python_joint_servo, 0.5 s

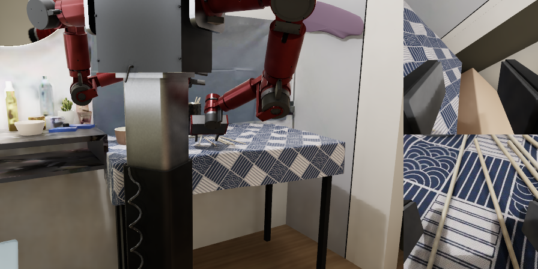R joints 133 -106 -13 47 -6 -40 -96, 432 44 31, 64 41 -65, 54 -84 0, 78. L joints -103 -80 136 -105 -30 26 -43, 527 105 286, 56 -81 -14, -40 -42 82, 41. Camera -817 -560 295, 88 44 -18, 45 -89 0
right.servo_j([2.323, -1.852, -0.230, 0.826, -0.098, -0.693, -1.670])
right.gripper.move(0.078)
left.servo_j([-1.806, -1.395, 2.370, -1.839, -0.529, 0.447, -0.757])
left.gripper.move(0.041)

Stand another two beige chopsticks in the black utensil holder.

right.servo_j([2.312, -1.873, -0.252, 0.754, -0.117, -0.646, -1.635])
left.gripper.move(0.040)
